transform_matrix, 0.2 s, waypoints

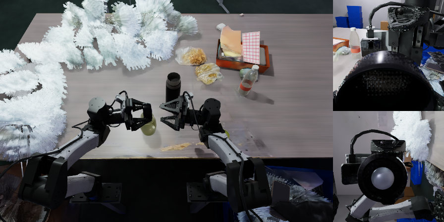R 244 -42 253, 15 99 0, -2 0 -100, 94. L 249 19 250, 15 -99 -1, -99 -15 1, 68. Camera -171 -45 912, 54 -1 -84, -1 -100 1
right matrix: 0.988 -0.024 0.150 0.244 -0.150 0.003 0.989 -0.042 -0.024 -1.000 0.000 0.253; gripper: 0.094
left matrix: 0.014 -0.988 0.152 0.249 -0.004 -0.152 -0.988 0.019 1.000 0.013 -0.006 0.250; gripper: 0.068

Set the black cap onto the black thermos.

right matrix: 0.989 -0.016 0.149 0.244 -0.149 0.001 0.989 -0.042 -0.016 -1.000 -0.001 0.253
left matrix: 0.015 -0.988 0.154 0.252 -0.006 -0.154 -0.988 0.019 1.000 0.014 -0.008 0.253; gripper: 0.027
